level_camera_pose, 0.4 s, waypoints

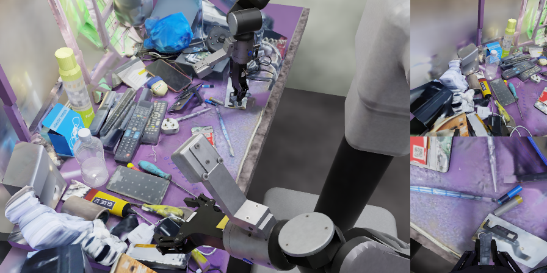R 97 773 881, 1 100 0, -32 1 95, 16. L -49 528 302, -64 59 49, 60 -1 80, 70. Camera 818, 0 74 68, 100 1 0
R524693470501600500468501595016 L488632325436559549560499580070

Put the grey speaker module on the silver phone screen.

R525695487501600500489500599000
